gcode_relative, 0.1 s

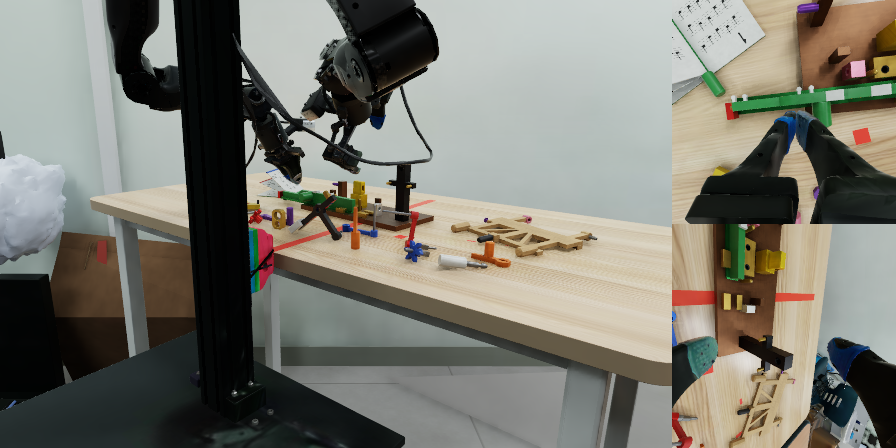R 308 -40 151, 70 27 -66, 68 3 73, 95. L 346 174 63, 51 -10 -85, -21 -98 -1, 0. Camera -400 -547 230, 75 61 -25, 63 -77 0

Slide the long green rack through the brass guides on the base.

T2 G91 G1 X0.2 Y12.0 Z-1.4 A0.4 B-0.1 C-0.5 S0.0
